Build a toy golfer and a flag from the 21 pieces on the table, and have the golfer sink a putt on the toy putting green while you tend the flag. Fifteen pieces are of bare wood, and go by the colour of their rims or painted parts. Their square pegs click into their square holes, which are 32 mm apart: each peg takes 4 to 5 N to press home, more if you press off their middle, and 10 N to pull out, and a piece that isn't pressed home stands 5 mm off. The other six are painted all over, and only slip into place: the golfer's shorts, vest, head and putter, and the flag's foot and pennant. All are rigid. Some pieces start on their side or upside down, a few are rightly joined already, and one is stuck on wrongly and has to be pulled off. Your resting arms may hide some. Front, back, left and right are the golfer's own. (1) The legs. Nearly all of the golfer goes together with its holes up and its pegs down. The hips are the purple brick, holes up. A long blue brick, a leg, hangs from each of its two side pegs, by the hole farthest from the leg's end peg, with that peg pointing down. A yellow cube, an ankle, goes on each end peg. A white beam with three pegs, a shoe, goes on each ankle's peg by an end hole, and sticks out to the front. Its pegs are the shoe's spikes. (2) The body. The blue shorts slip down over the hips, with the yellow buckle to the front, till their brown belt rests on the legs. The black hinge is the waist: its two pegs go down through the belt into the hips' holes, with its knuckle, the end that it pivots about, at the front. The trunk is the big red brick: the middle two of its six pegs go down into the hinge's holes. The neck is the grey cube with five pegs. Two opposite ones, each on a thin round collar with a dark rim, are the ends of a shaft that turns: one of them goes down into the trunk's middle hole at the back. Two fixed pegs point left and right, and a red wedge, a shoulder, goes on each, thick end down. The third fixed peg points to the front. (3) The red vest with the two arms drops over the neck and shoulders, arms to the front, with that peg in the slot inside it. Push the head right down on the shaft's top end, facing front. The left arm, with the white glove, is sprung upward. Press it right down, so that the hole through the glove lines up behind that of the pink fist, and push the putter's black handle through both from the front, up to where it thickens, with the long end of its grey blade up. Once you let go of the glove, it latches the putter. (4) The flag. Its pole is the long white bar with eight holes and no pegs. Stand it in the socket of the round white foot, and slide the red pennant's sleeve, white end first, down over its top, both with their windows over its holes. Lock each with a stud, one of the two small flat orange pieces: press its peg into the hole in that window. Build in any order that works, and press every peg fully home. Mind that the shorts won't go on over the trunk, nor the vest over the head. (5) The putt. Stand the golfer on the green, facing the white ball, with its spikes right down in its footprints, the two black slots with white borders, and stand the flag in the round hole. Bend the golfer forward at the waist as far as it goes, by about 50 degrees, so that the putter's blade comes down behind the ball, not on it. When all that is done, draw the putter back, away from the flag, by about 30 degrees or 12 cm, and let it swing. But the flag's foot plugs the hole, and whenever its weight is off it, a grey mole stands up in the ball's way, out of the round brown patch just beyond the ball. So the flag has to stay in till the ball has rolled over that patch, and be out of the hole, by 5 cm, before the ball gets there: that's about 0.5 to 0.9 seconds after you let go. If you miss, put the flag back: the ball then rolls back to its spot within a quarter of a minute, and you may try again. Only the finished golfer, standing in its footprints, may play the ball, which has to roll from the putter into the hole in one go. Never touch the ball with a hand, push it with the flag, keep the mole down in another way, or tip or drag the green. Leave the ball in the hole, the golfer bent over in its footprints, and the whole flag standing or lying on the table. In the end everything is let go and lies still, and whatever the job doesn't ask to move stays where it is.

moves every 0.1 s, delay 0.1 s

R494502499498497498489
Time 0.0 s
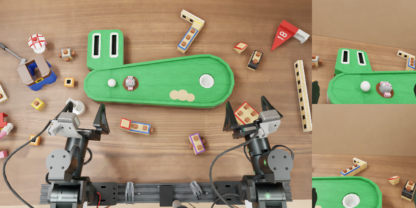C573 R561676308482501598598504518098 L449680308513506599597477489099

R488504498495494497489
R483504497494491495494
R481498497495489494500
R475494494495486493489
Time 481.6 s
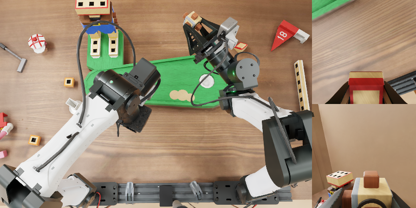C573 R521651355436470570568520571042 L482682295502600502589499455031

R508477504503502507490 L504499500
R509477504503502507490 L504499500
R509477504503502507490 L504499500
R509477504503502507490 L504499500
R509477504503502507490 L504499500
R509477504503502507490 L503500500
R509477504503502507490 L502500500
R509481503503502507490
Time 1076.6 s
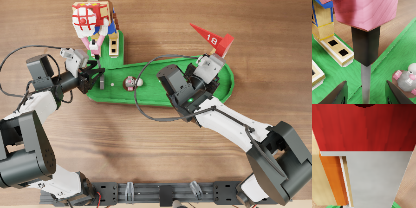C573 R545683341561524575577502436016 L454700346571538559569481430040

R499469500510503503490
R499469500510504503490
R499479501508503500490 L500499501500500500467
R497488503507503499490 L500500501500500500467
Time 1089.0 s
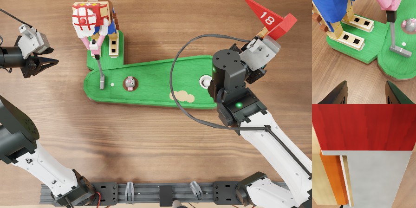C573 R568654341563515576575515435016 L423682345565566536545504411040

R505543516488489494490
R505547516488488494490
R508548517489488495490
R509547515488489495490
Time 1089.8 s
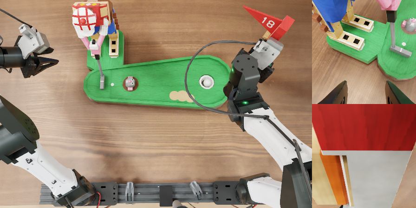C573 R579674348557519580581502441016 L423682345565566536545504411040

R494535504494492499490
R493535503495493499490
R494530502494494500490
R495527501495494500490
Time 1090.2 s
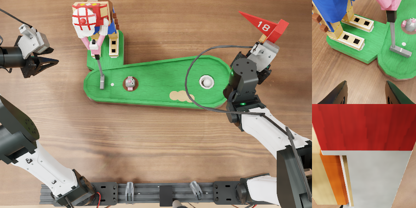C573 R578680349555519581582501443016 L423682345565566536545504411040

R495524500496495500490
R495527500495495500490
R495528499495495500490
R495527499496495500490
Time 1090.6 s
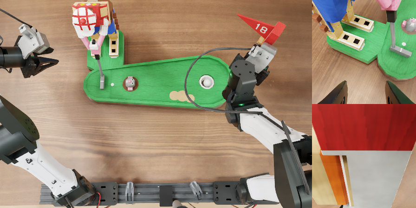C573 R578682349555519581583501444016 L423682345565566536545504411040

R495526499496495500490
R495524499495495500490
R495520499495495500490
R495517499496495500490
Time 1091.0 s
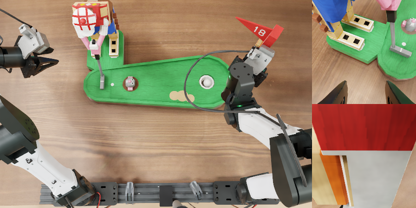C573 R578685349555519581583501444016 L423682345565566536545504411040

R495516499496495500490
R495516499496495500490
R495517499496495500490
R495517499496495500490
R495517499496495500490
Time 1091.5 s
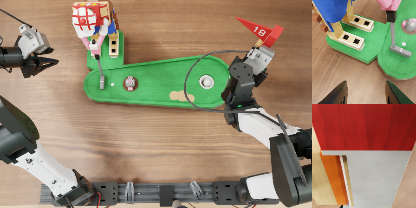C573 R578685349555519581583502444016 L423682345565566536545504411040

R495517499495495500490
R495517499495495500490
R495517499495495500490
R495517499496495500490
R495517499496495500490
R495517499495495500490
R495517499495495500490
R495516499495495500490
R495516499495495500490
R495516499496495500490
R495516500496495500490
R495516499496495500490
R495516499496495500490
R495516499496495500490
R495516499496495500490
R495516499496495500490
R496514500496496500490
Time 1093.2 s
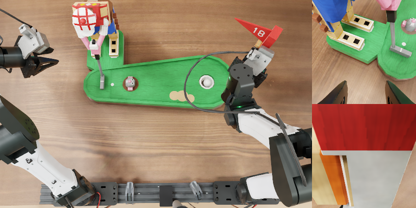C573 R578686349554520582583501445016 L423682345565566536545504411040

R497508501497497500490
R499503501
hold
hold
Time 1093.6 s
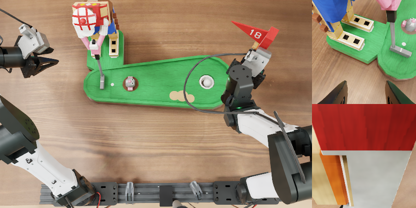C573 R577688349552522583585499447016 L423682345565566536545504411040

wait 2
R502504500
R503507500
R502506500
R502507500
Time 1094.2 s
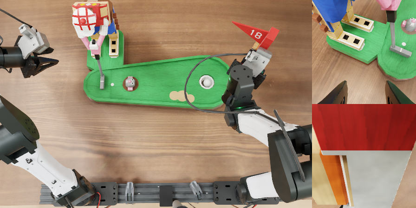C573 R578690349552523583585499447016 L423682345565566536545504411040

R503505500
R504508500
R504509500
R502506501
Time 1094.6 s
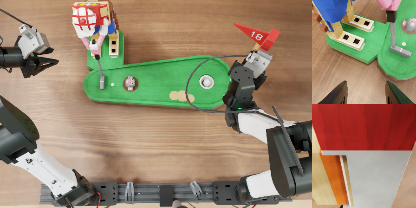C573 R579692349552522583585499447016 L423682345565566536545504411040

R501506501
R500506500
R500509500
R500507499
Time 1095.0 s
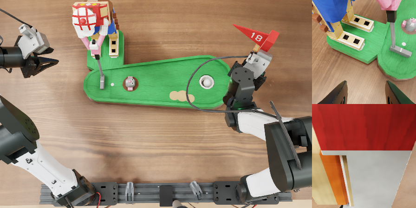C573 R579694349552522583585499447016 L423682345565566536545504411040

R500507500
R500507500
R500510500
R500510499
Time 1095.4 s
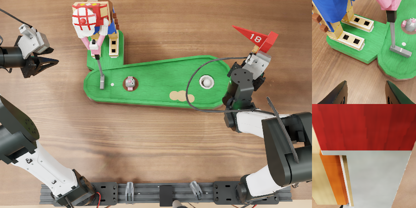C573 R579695350551521583585500447016 L423682345565566536545504411040

R500509498
R500509497
R500509497
R500509497
R500509497
R500509497
R500509497
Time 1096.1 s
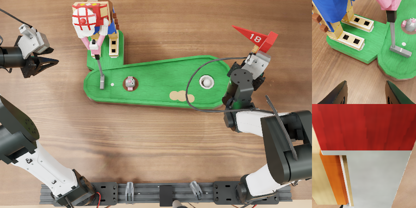C573 R579695350551520583585500447016 L423682345565566536545504411040

R500509498
R500500500500500500490
hold
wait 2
R500501500500500500540
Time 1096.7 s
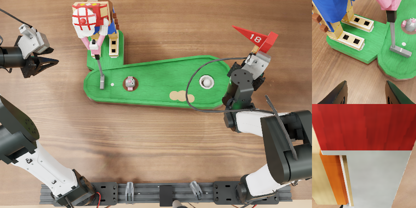C573 R579695350551520583585500447016 L423682345565566536545504411040

R500501500500500500540
R500500500500500500530
R500497501501500500507
R500497501
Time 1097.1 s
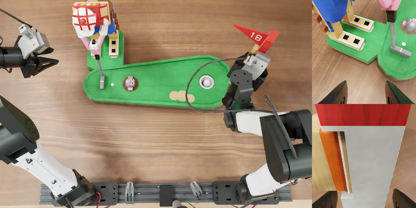C573 R579696350551521583585500447059 L423682345565566536545504411040

R500497501
R500497501
R500497501
R493490491502500501500
R485484482504500501500
R483481475504501502500
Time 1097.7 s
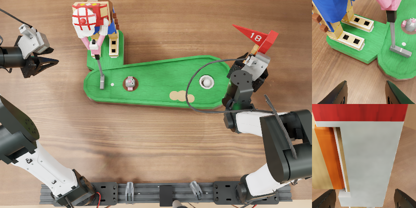C573 R578696347551522583585499448060 L423682345565566536545504411040

R483480475505502502500
R488484476504503502500
R490487478503503501500
R492488481503503501500
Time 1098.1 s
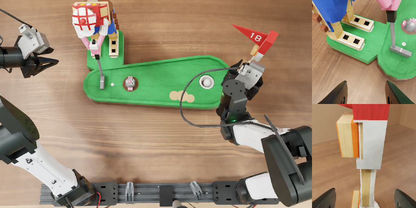C573 R572693340550521584586499449060 L423682345565566536545504411040

R495488487504503502500
R497489489504503502500
R497490490503502502500
R495490489503502501500
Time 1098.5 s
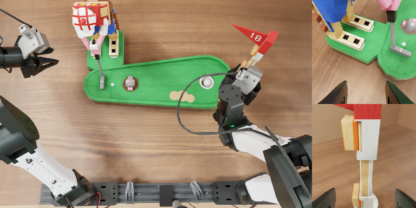C573 R571692337551521584585499448060 L423682345565566536545504411040

R495490490503502501500
R495491490503502501500
R496491489503502501500
R497491491503501502500
